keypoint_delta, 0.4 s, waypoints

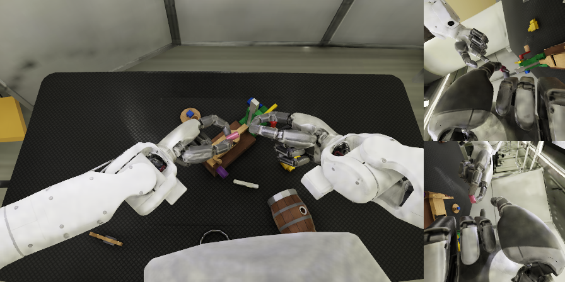R 85 523 275, -98 16 12, -19 -75 -63, 28, tips -41 -79 199, -37 -111 198, -18 -77 99, 1 -78 93, 19 -85 82. L 39 572 276, 94 35 5, -19 40 90, 12, tips -42 88 192, -42 107 193, -21 74 101, -1 77 95, 18 83 84. Camera 786, 0 91 42, 100 0 0

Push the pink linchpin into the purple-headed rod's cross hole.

R510501520513543479508550461t500499500 L500500500502495490498505511i500501500l500500500
